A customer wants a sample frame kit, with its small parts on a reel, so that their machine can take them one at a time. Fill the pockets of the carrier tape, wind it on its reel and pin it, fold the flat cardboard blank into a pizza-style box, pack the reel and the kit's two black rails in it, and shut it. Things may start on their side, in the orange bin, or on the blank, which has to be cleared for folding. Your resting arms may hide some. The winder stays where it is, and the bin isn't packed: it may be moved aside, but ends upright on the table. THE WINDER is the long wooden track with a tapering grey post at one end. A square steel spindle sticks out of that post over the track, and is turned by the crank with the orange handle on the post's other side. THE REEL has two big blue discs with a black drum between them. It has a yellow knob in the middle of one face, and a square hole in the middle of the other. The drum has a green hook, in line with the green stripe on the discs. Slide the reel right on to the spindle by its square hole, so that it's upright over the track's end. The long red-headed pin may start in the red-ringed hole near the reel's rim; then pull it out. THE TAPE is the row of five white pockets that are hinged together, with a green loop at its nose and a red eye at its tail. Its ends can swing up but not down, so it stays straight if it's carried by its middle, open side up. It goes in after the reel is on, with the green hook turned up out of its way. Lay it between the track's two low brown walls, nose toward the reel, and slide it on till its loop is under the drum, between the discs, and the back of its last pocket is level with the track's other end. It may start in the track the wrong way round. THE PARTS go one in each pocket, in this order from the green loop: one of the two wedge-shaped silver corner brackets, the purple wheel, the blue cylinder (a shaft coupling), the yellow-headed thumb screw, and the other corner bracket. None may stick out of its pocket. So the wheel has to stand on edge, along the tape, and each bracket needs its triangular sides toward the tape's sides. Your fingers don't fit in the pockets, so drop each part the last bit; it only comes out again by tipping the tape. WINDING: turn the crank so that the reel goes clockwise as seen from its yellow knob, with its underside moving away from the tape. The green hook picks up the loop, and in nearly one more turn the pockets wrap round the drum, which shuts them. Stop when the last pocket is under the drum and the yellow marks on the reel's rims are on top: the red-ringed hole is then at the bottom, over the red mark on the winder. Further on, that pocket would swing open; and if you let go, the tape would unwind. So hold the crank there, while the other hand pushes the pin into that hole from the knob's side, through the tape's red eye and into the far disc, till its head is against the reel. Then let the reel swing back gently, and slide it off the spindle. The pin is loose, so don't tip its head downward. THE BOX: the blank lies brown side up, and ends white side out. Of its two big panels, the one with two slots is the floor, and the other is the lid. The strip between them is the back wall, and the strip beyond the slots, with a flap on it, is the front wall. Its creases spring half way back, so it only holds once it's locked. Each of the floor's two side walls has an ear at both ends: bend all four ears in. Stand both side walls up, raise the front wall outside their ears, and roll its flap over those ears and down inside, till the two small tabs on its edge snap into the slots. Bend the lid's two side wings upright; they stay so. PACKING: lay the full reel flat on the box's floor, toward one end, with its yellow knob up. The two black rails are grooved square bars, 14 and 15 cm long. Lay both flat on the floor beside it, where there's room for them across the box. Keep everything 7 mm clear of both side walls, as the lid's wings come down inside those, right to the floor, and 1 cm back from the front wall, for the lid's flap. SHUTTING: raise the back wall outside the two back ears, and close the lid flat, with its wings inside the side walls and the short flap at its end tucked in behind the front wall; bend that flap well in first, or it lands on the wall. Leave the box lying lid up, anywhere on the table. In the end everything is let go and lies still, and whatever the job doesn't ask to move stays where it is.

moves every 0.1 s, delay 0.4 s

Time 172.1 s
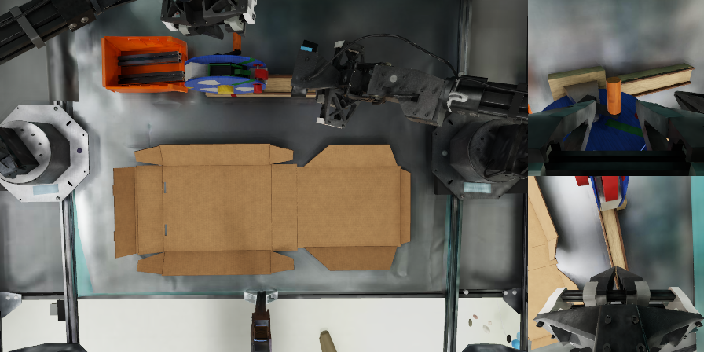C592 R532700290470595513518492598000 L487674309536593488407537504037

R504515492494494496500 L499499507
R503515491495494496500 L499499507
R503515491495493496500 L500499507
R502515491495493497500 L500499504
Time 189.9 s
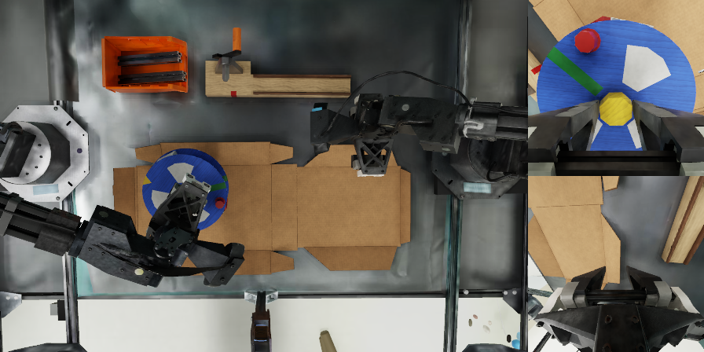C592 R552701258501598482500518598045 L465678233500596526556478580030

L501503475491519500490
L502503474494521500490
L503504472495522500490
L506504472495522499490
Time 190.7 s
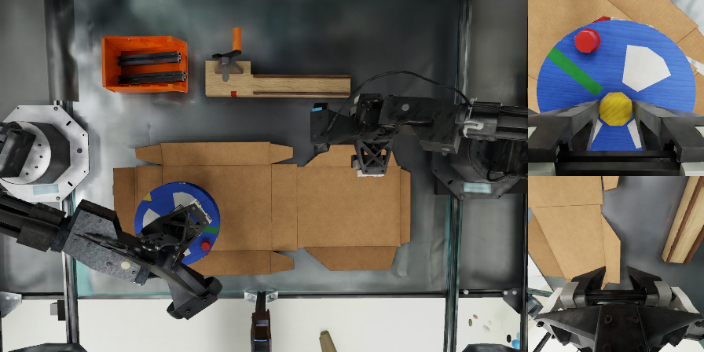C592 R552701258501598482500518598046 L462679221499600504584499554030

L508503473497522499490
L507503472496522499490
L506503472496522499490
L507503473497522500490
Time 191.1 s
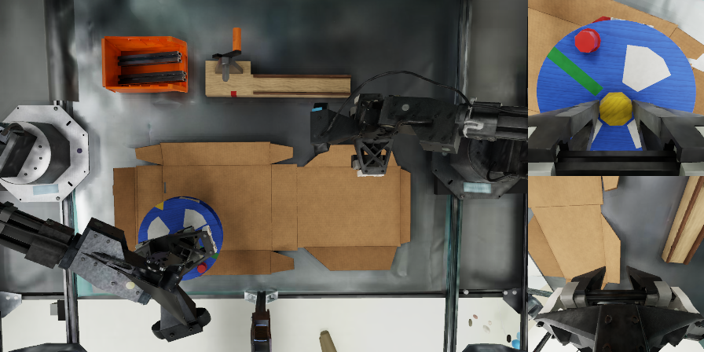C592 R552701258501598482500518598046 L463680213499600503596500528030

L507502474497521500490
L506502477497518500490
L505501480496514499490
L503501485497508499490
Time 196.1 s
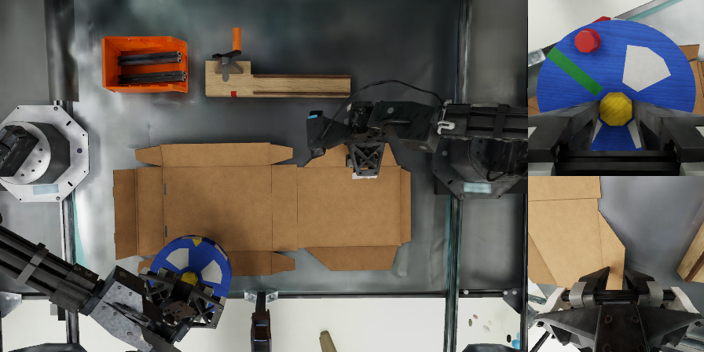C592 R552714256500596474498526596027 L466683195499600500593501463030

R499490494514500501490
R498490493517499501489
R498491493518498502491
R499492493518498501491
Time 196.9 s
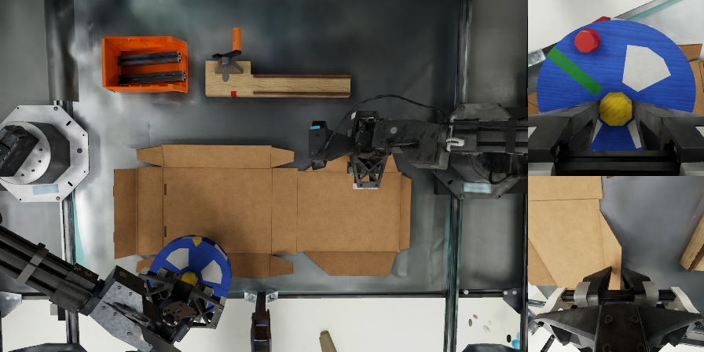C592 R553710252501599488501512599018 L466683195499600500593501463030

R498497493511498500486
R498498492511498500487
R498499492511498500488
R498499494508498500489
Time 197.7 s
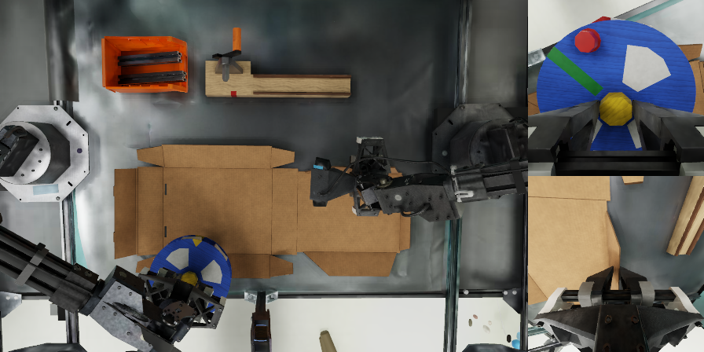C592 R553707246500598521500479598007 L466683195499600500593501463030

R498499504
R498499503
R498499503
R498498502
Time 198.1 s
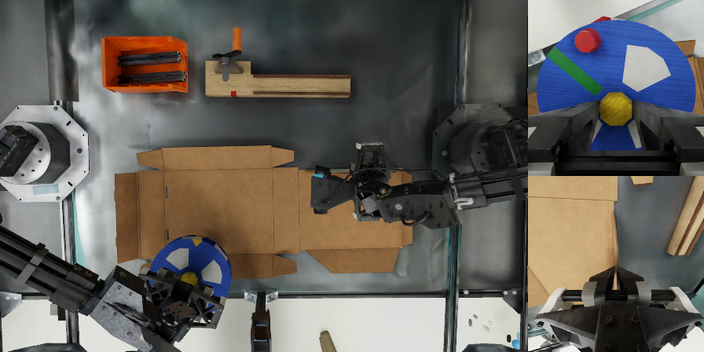C592 R553707246500598522498478597003 L466683195499600500593501463030

R498498503
R498498502500502501518
R498498502500502501518
R498499501500501500513
R498499500
R498499499
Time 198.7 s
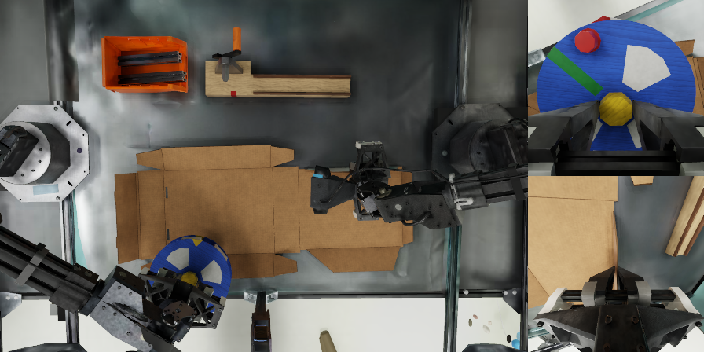C592 R553707246500597523498477597006 L466683195499600500593501463030

hold
hold
R499483500
R500467500
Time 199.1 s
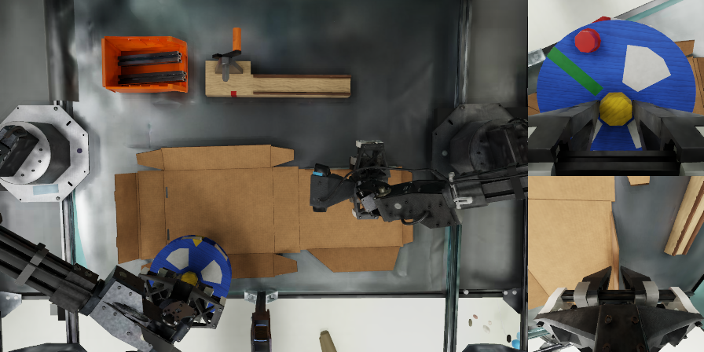C592 R552707247500597523499477597019 L466683195499600500593501463030

R489458502498500503527
R480458504495500506527
R468472508493500508515
R462486509491500510500
R459495509491501511500
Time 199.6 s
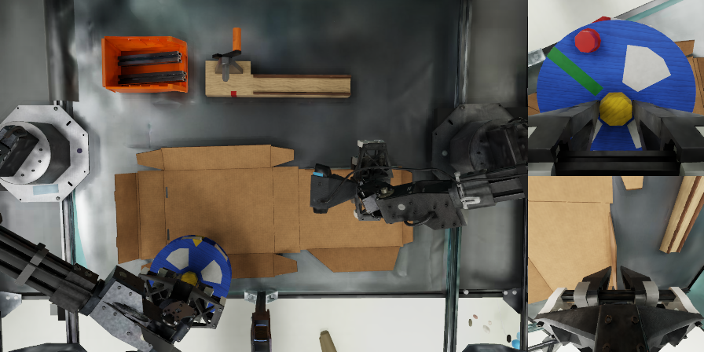C592 R552699247501597523499477597030 L466683195499600500593501463030

R472498505494500507500
R471499505494500507500
R465499506493499508500
R458499508491500510500
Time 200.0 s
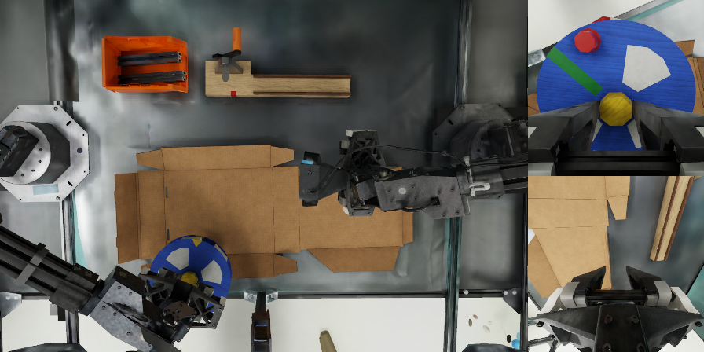C592 R542692250492599515500485599045 L466683195499600500593501463030

R470498507494501507500
R470498506493500508500
R465498505492499509500
R458497508491500511500
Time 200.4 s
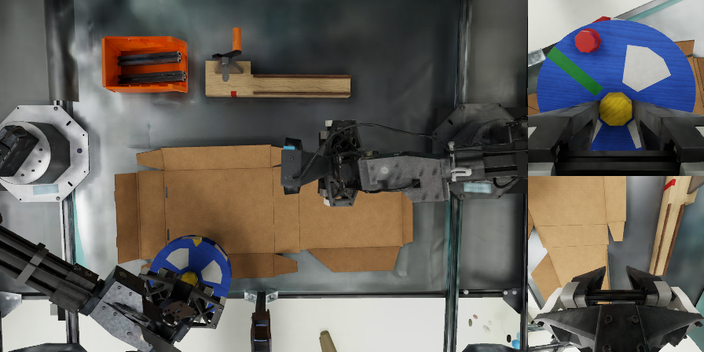C592 R529692253482598506501494600045 L466683195499600500593501463030

R470497507494501507500
R470497505494501507500
R465496504493500509500
R462496506492500510500
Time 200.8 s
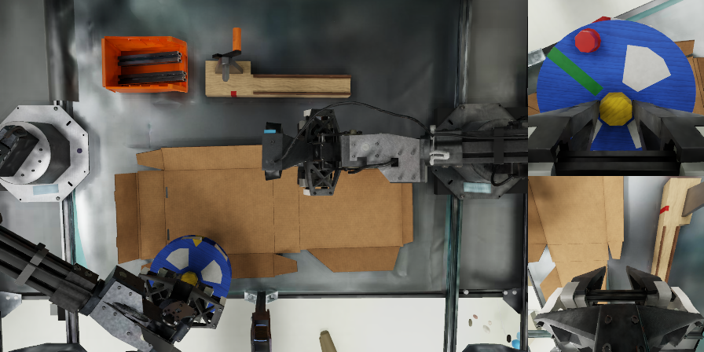C592 R518693255474596497500503600045 L466683195499600500593501463030

R469496507493501508500
R478502504495500506500
R485508501497500505500
R488509500498500504500
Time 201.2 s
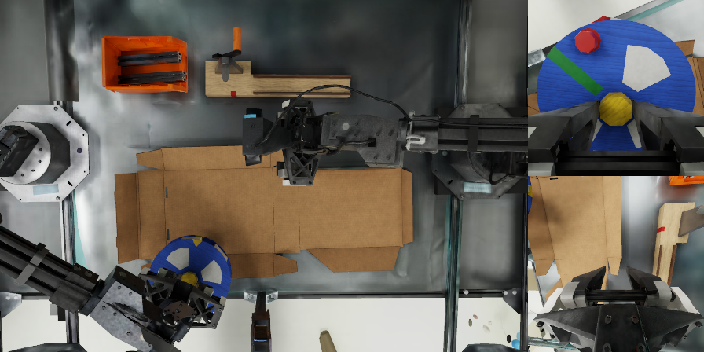C592 R509693257467594491500510600045 L466683195499600500593501463030

R490508500498500503500
R492506501499500503500
R492503501499500503500
R493503500499500503500
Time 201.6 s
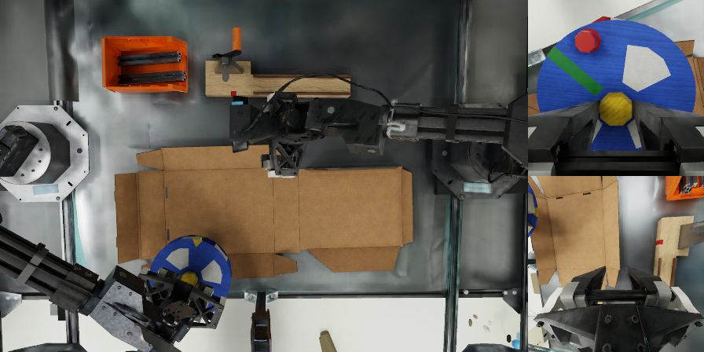C592 R502696259462591485499516599045 L466683195499600500593501463030

R493503500499500503500
R493502501499501503500
R495501501
R496498500
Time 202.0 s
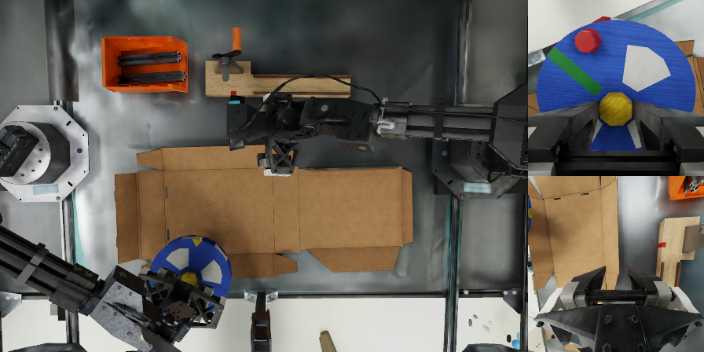C592 R500699259461591484499517599045 L466683195499600500593501463030

R497497500
R497496500
R497495500
R497495500
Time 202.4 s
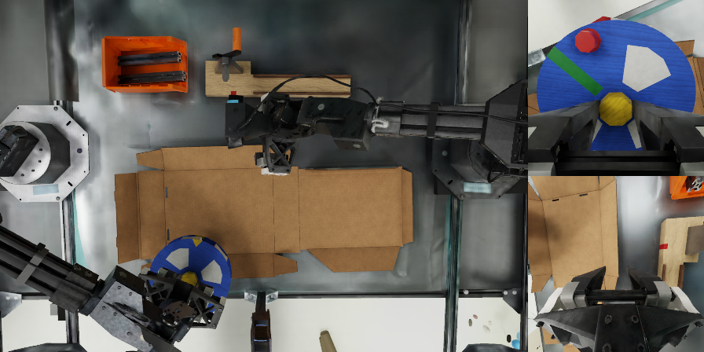C592 R499702260460590484500518598045 L466683195499600500593501463030

R497495500
R498496500
R498496500
R499497500
R500498500
R500498500
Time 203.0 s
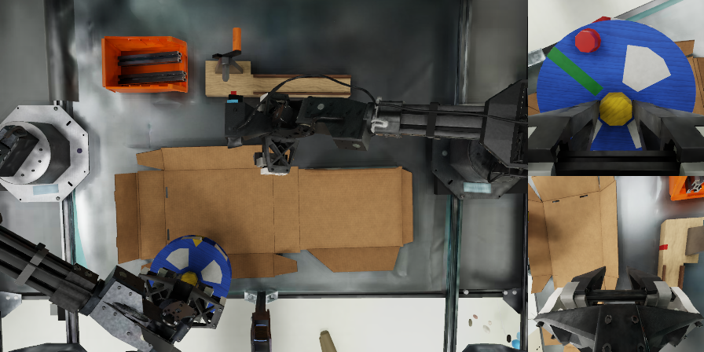C592 R499701259459590483499518598045 L466683195499600500593501463030

R500498500
R500498500
R500498500
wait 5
R501499496500498500500
R502499492
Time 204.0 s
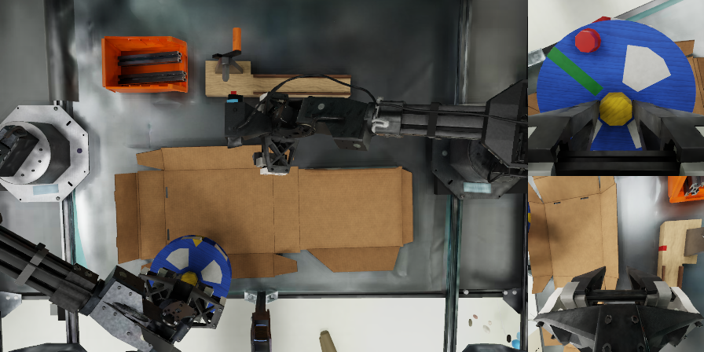C592 R498701259459590484499518598045 L466683195499600500593501463030

R501508492
R501517493
R502524493
R505529493499498497500
R506527494499498497500
R506522495499499497500
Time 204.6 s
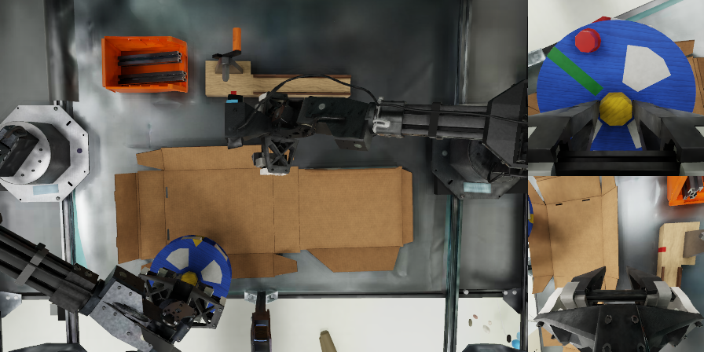C592 R497700259457589484498517598045 L466683195499600500593501463030

R505520496
R506520496500500497500
R506521496500500497500
R506522495499500497500
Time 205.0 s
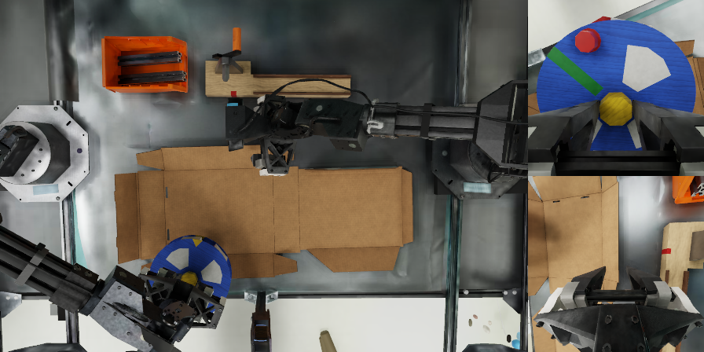C592 R497705259456588483497517598045 L466683195499600500593501463030

R506521494499499496500
R506519495499499496500
R506516495500499497500
R506513496
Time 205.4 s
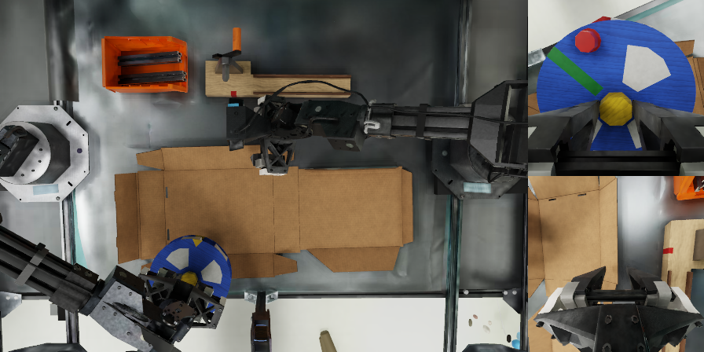C592 R497708259456588483497517598045 L466683195499600500593501463030

R506513495500499497500
R506512495499499497500
R506512494499499496500
R505509495
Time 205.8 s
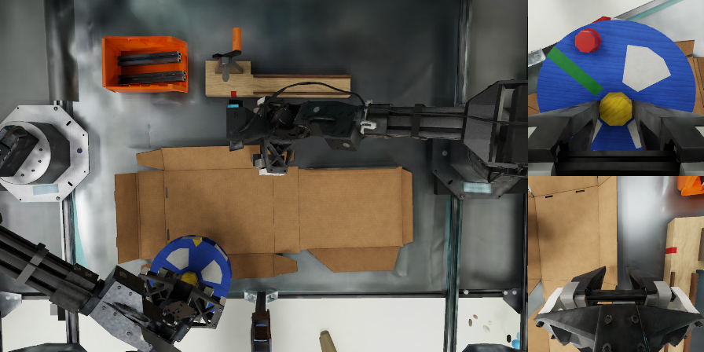C592 R497710259456588483497517598045 L466683195499600500593501463030

R503506496
R502503498
R502502499
hold
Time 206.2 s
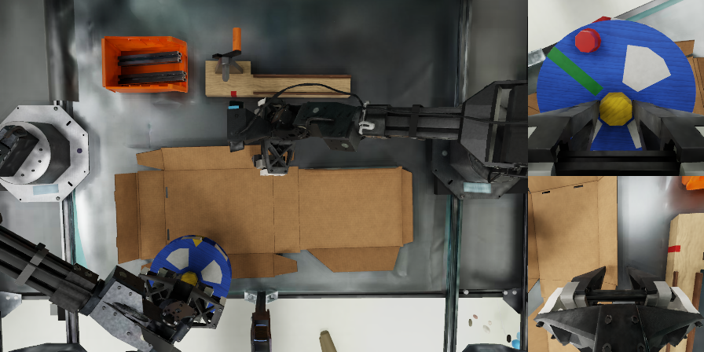C592 R498712258458589483497518598045 L466683195499600500593501463030

hold
hold
hold
hold
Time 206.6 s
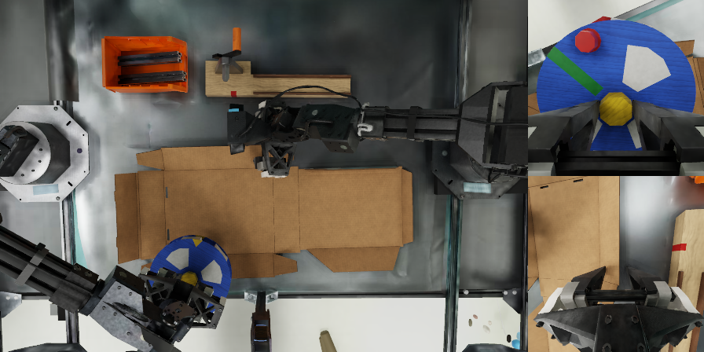C592 R499713258459589482497518598045 L466683195499600500593501463030

R499500497493500500475
R499500494486500500475
R500500494481501500486
R499501495480502499495
R498497494487502500492
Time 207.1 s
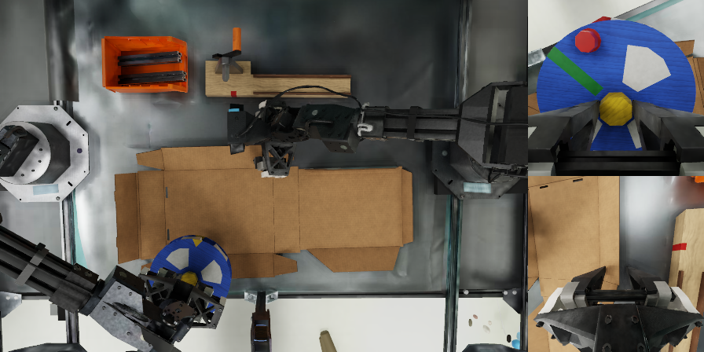C592 R499713257459589481496519598040 L466683195499600500593501463030

R498494495495501500493
R499492494505499501492
R499490494511499501492
R498487492516497502491
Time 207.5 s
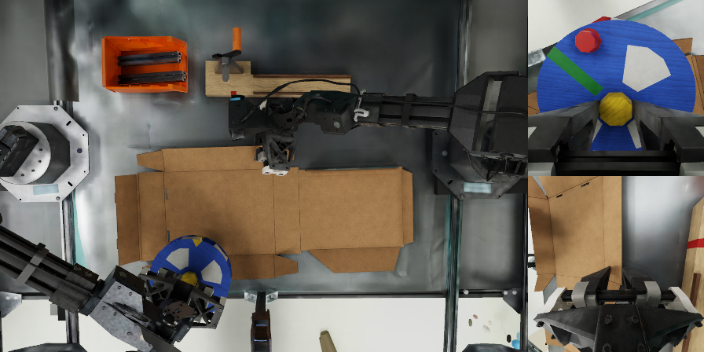C592 R499713255459584464498538593022 L466683195499600500593501463030

R499488491517497502492
R500489490518496502492
R500490491518497502493
R500491490518497502493
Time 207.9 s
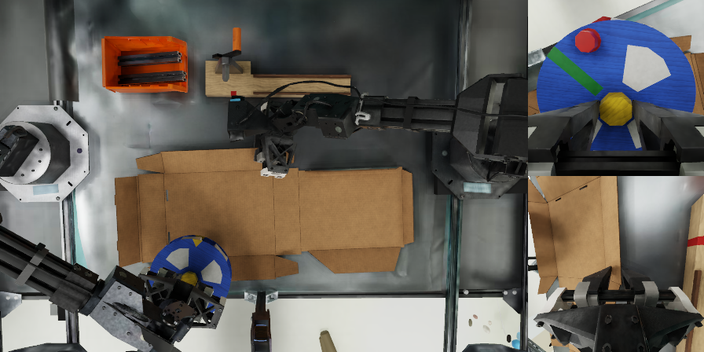C592 R499712254460586469501534594018 L466683195499600500593501463030

R500492490517496502494
R500493489517496502488
R500494489518496502489
R500497494513497501492
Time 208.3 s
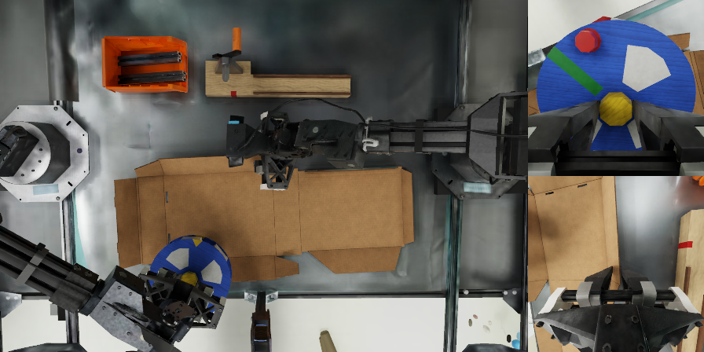C592 R499708251459591490501512599012 L466683195499600500593501463030

R500499502508497500500
R498499514503499500500
R498498520
R498498526
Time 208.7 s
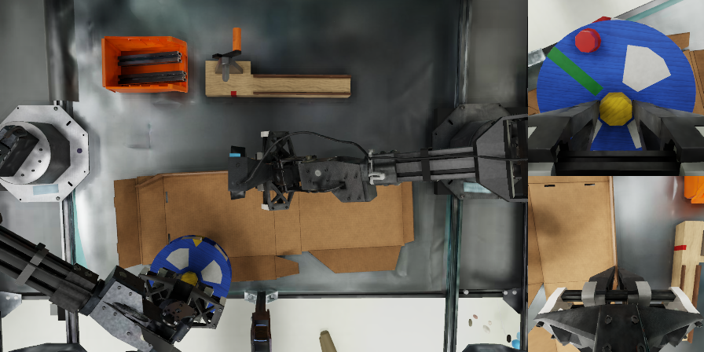C592 R499707246458591503499496600003 L466683195499600500593501463030

R497497529
R498496524
R498496521
R498497518
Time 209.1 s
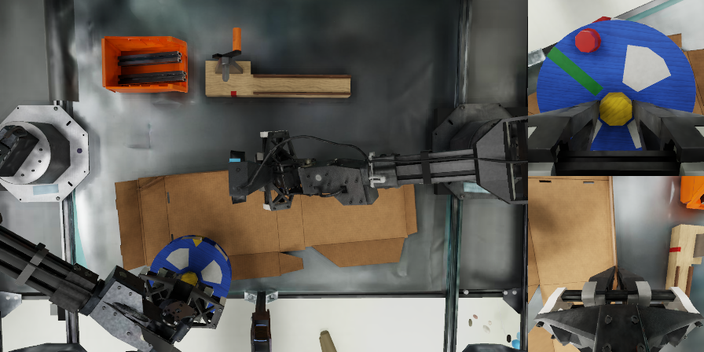C592 R499707249459591506496492600003 L466683195499600500593501463030

R498496518
R498496518
R498496514
R498496509
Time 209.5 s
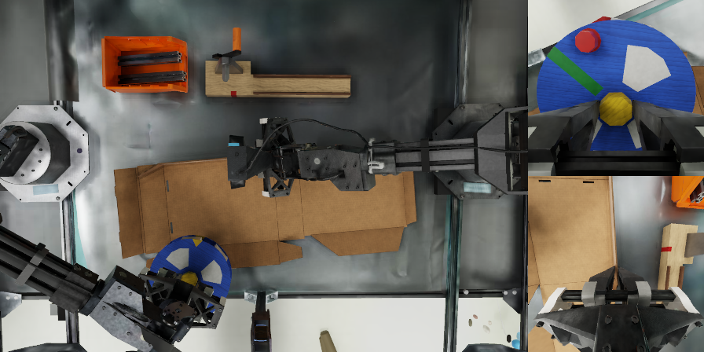C592 R499707254459591506496492600003 L466683195499600500593501463030

R498499505
R498501504
R499504502
R499507501
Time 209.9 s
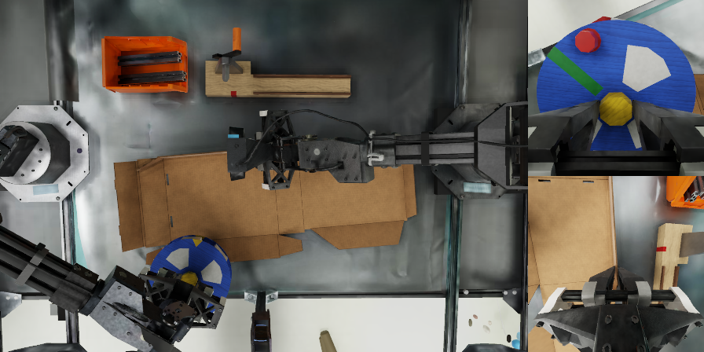C592 R499707258459591506497492600003 L466683195499600500593501463030

R500507501
R501507501
R502506501
R502506501
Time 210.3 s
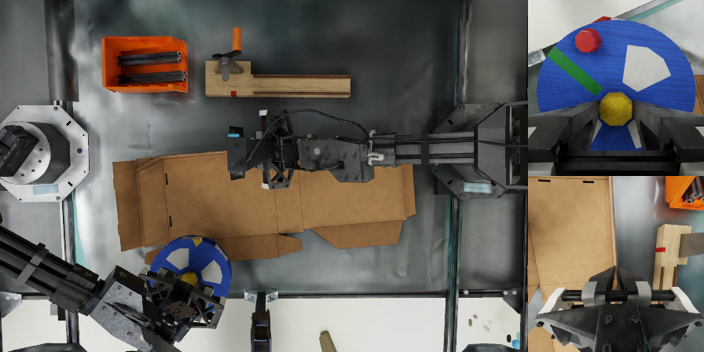C592 R498707258458591506497492600003 L466683195499600500593501463030

R502506501
R502506501
R502506501
R502506501
R502506501 L500504495500492500490
R502506501 L501507489500483499490
R502506501 L501509485500478499490
R502506501 L501509482500478499490
R502506501 L501509480500479499490
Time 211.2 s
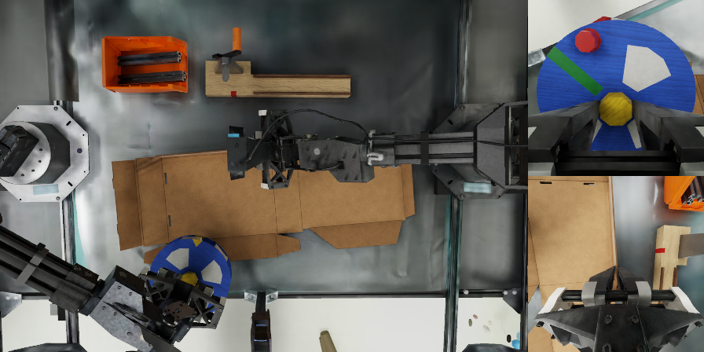C592 R498707258457590506497492600003 L466683195499600500593501464030

R502506501 L501509480500479499490
R502506501 L500509472500482499490
R502506501 L498510464500485499490
R502506501 L497508467500490499490
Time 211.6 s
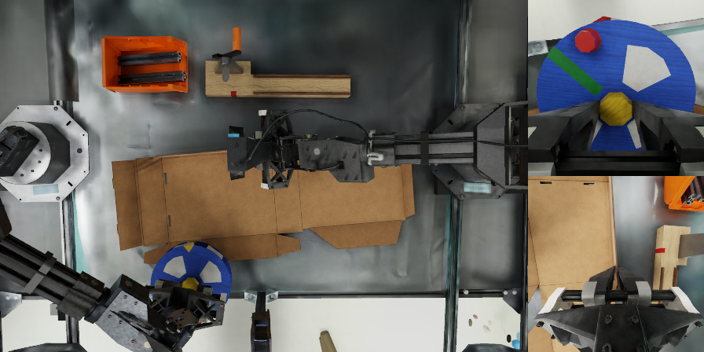C592 R498707258457590506497492600003 L466687189499600501600501493030

R502506501 L496514474499496499490
R502506501 L498522481
R502506501 L501528489
R502506501 L501530494
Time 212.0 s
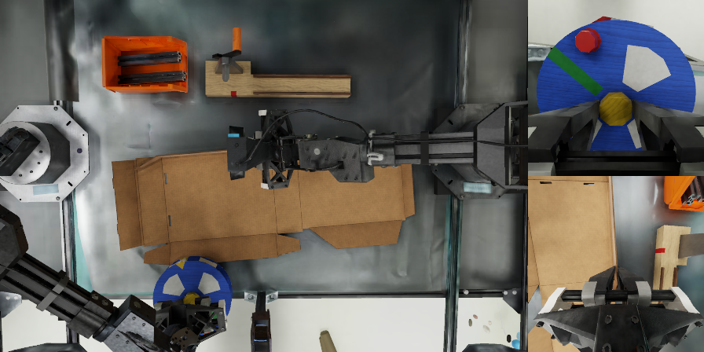C592 R498707258457590506497492600003 L466691179500600501599500514030

R502506501 L500520498
R502506501 L498511501
R502506501 L499503507
R502506501 L499500513
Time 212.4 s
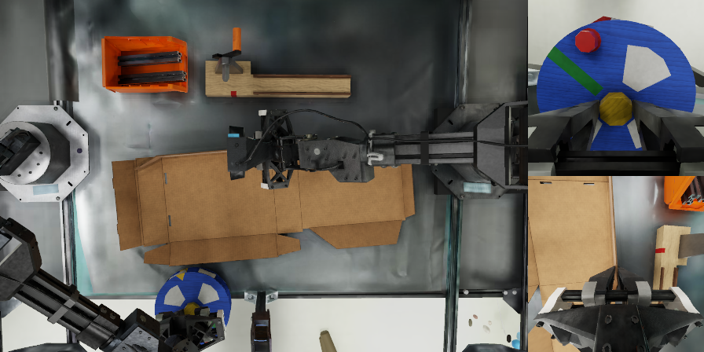C592 R498707258457590506497492600003 L466700174501600500599499514030

R502506501 L501497517
R502506501 L503492518
R502506501 L505487520
R502506501 L505482519
